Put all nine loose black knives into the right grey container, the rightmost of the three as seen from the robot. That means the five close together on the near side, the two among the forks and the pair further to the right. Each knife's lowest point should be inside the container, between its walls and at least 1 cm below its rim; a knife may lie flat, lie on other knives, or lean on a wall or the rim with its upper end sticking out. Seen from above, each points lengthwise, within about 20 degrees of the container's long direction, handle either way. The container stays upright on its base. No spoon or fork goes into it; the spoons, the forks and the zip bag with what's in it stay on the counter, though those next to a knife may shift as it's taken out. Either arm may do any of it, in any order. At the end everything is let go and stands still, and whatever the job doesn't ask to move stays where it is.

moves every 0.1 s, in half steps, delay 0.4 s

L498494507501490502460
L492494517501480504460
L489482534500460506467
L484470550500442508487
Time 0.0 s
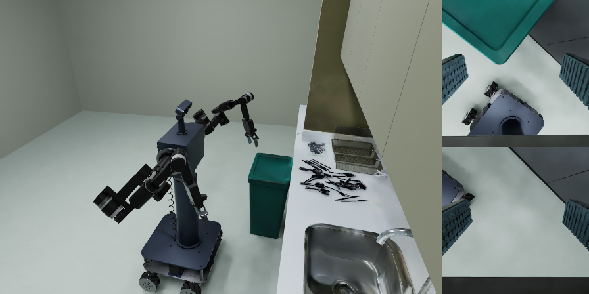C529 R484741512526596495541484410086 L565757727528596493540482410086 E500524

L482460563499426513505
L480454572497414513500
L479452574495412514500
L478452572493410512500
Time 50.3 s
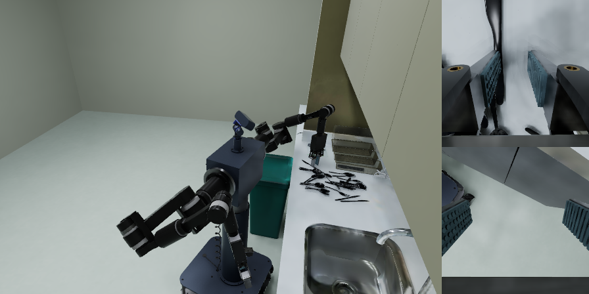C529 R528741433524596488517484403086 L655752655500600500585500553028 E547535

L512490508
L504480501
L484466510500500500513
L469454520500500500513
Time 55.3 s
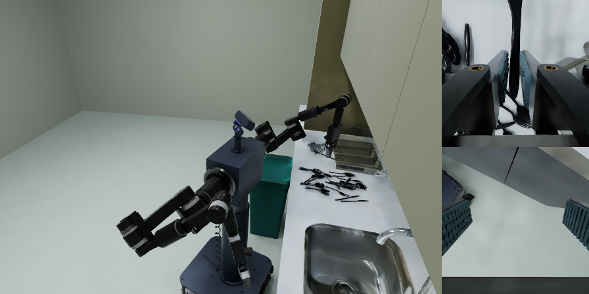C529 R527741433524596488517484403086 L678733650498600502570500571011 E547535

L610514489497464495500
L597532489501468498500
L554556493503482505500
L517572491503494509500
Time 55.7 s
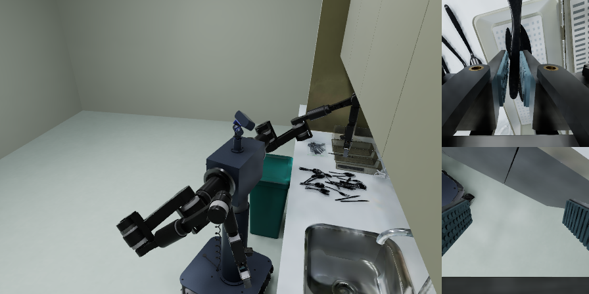C529 R527741433524596488517484403086 L705731648503600498546501589011 E547535

L505560497503500509500
L500538500503500505500
L498518499501500502511
L500508500500500500511
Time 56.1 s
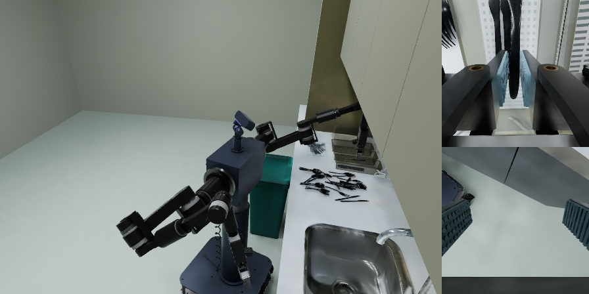C529 R527741433524596488516484403086 L718742647501600499532500595011 E547535

L500502500500500500508
hold
hold
hold
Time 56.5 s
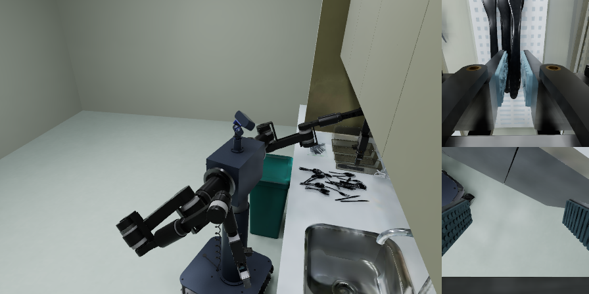C529 R527741433524596488516484403086 L718747647499600500532500595020 E547535

hold
L500488500
L498476501
L475458507
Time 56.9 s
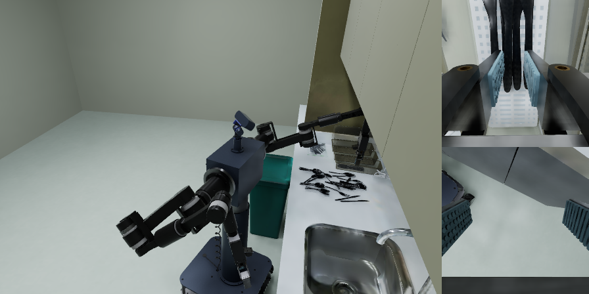C529 R527741433524596488516484403086 L718747647499600500532500595021 E547535

L456446516
L430446504499486498521
L411450484499470496521
L423472442499450498516
L448496401500432500500
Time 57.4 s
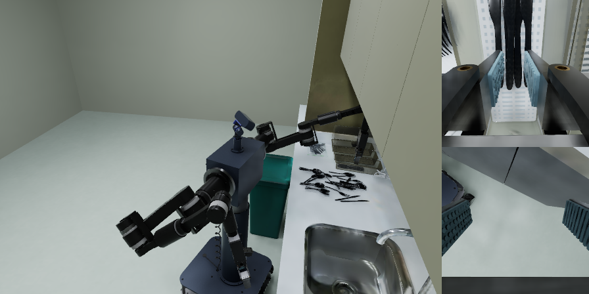C529 R527741433524596488516484403086 L713739648499600501532500595021 E547535

L455502384500428500500
L455502386500428500500
L454502384500430500500
L454502384500430500500
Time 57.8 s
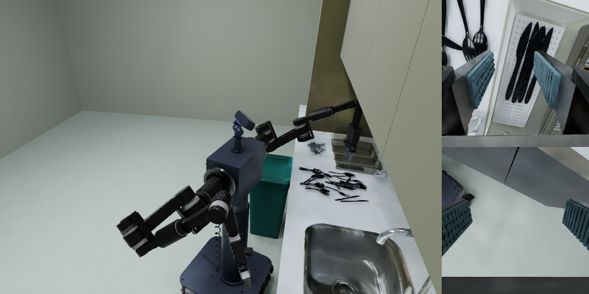C529 R528741433524596488517484403086 L698733638500600500491500600041 E547535

L462502399500440500500
L469500417500450500500
L477500443500466500500
L486500464500480500500
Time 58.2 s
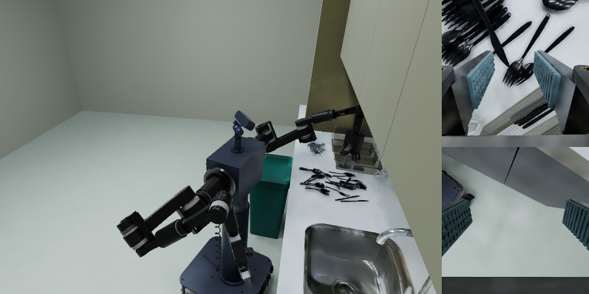C529 R528741433524596488517484403086 L688733612501600499438501578041 E547535

L494500484500490500500
L499500496
hold
hold
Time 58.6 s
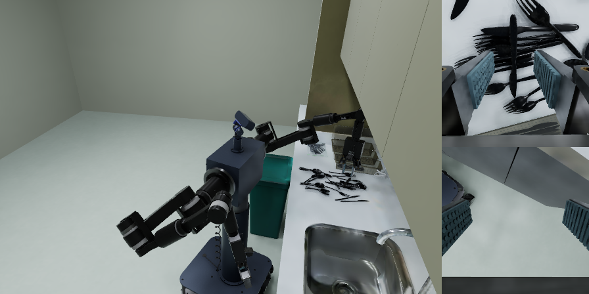C529 R527741433524596488517484403086 L683733599501600500419501558041 E547535

L492520491500504500483
L484540483500508500483
L479554481500508500489
L479562479502508501505
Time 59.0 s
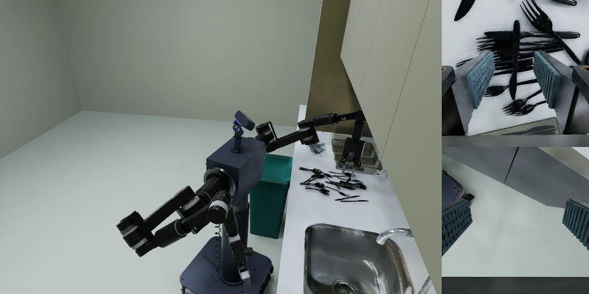C529 R527741433524596488517484403086 L683733598501600500418501558041 E547535

L486554485502506501500
L492544493
L496528499
L500514500
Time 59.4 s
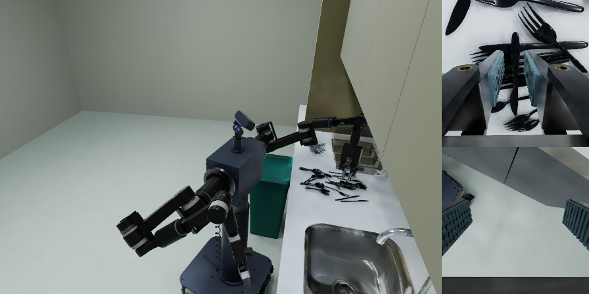C529 R527741433524596488517484403086 L679743594501600500422501562023 E547535

L500508500
L500504500
L500502500500500500486
L500500500500500500486
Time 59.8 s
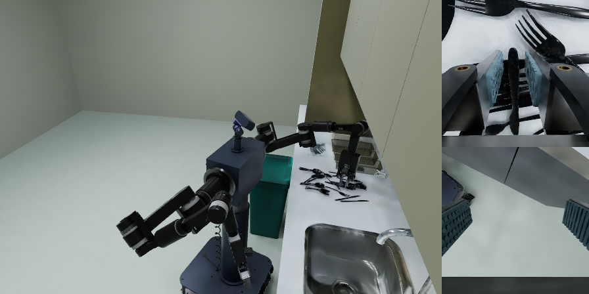C529 R527741433524596488517484403086 L678750593501600500423500563023 E547535

L500500500500500500491
hold
hold
hold
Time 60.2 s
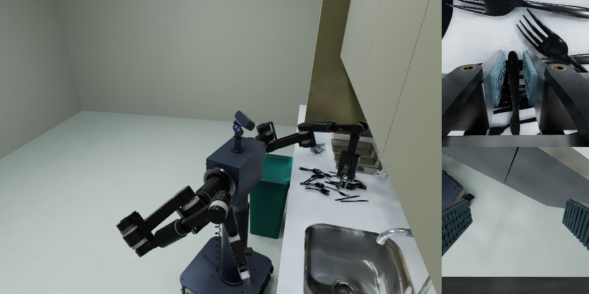C529 R527741433524596488517484403086 L678750593501600500423500563010 E547535

L497488495
L493476489
L493448489
L495424494
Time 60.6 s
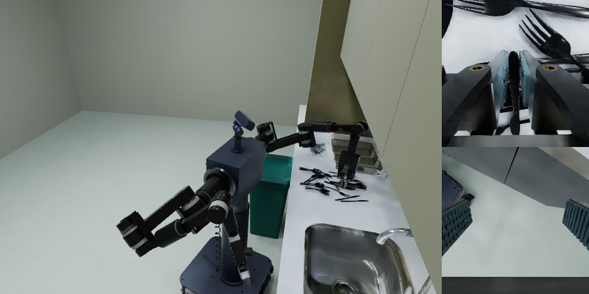C529 R527741433524596488517484403086 L678750593501600500423500563011 E547535

L499436498
L500458500
L500480500
L498494499
